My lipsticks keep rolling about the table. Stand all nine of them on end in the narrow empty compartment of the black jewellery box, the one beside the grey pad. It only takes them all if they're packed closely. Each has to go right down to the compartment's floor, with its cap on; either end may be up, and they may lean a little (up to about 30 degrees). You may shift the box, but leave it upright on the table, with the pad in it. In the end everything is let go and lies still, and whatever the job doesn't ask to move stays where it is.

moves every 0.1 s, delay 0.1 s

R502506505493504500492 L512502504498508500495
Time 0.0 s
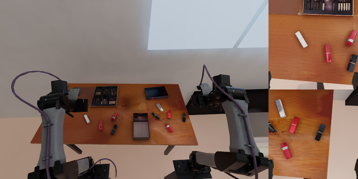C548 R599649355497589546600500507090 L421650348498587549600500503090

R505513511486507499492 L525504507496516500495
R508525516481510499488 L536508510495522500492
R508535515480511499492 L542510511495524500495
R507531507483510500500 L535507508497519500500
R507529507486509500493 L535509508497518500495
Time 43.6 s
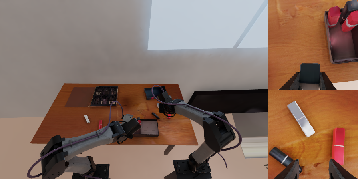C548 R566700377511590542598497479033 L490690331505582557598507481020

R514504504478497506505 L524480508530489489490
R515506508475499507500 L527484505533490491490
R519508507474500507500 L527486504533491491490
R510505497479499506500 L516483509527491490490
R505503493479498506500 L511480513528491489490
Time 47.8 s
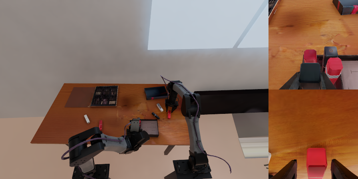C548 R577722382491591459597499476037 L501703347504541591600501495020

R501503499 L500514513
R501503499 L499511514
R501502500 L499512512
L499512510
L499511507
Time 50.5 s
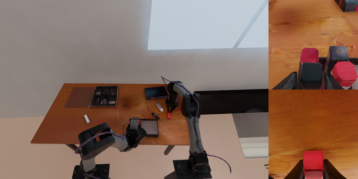C548 R577723381490591459597500475019 L501709353506541591600499494030

R500500500500500500483
hold
R498486499506499498490 L499494496
R495471497512498497490 L499488492
R496467499515498496490 L499486491
R488453503523498496490 L500471487
R482446503529498495490 L499461483
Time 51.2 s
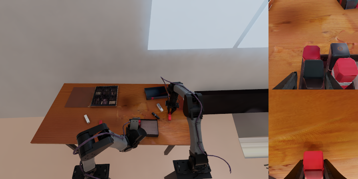C548 R576718377492593464597499477019 L500707351506542590600502493030

R475446494530498494490 L499452483501498498500
R470448493532499494490 L498449485501498498500
R468457493531500495490 L489466492495497500500
R470465493529502496490 L479484496488496502500
R475471497525503497490 L476497499485496503500
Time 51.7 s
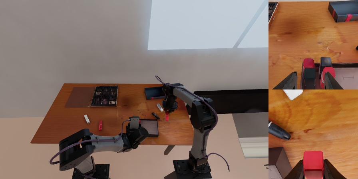C548 R564701367500600491599499485019 L500692347507544590600499493030

R475473497525504498490 L474502500482497502500
R473473495525504498490 L474502500480498500500
R472473493524503498490 L476501499481499499500
R470471492525503499490 L475499499481500498500
R470473492526504500490 L474501498480500498500
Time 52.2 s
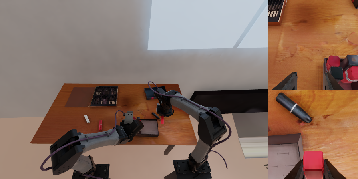C548 R552696359504599511599497489019 L489693350500562578600501499030

R472475491525505500490 L474501499481500498500
R470474491525505501490 L474500499481501498500
R469474492526506502490 L473500499480502498500
R471476492525506502490 L474499498481502497500
R470476491526505503490 L474499499481503497505
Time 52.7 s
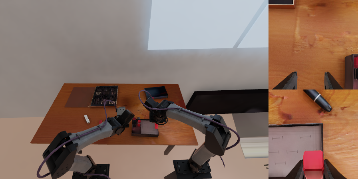C548 R538692348508595531600494493019 L475696353496579561600501505030

R469476491527506504490 L473500498480503497505
R472476492526505505490 L475499498482503497500
R470476492527505505490 L474502499481503497500
R470478492528506505490 L472507498478504497500
R473481495525505505490 L476507497480504498500
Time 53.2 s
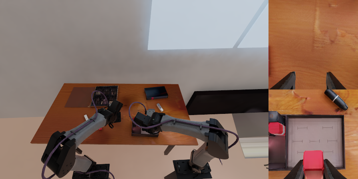C548 R526689339508585552600494495019 L462697356496591542600500508034

R471483495527505505490 L474507497479504497500
R469480496529504506490 L473507496477503496500
R474478501526505507490 L479505496482503497500
R473478501527503508490 L477507495480502496500
R474476503530502509490 L476508494477502496500
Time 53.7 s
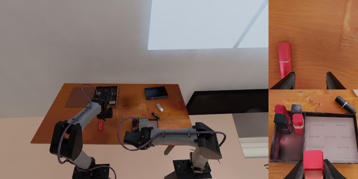C548 R516690331509571569600491496019 L449700359496598520600502510034

R479477505525502509490 L484505496482502496500
R481479505526501509490 L481507494481501496505
R485478509526501510490 L485506489480502496505
R488481510525501509490 L488505492481501496500
R492484507519501507490 L488507491481500496500
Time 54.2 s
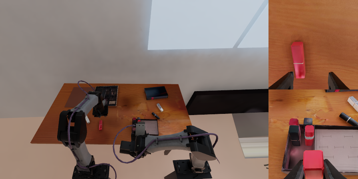C548 R512689331507553584600493496019 L440705363499600499599501511038

R493483506514501507490 L492505488481500496500
R494482505511501507490 L494504489482500496500
R495483504509501507490 L496502488484500496500
R496485504508501506490 L498502486485499496500
R497485503507501506490 L500501486485499496500
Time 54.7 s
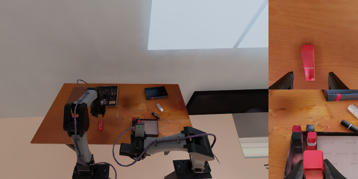C548 R511688332507548588600495495019 L435709363501598482599501511038

R497487502506501505490 L501502487485498496500
R498489502505501504490 L501503487484498496500
R499492501503501503490 L501502487485498496500
R499494501 L502498487488498497500
R499496500 L503495486491499497500
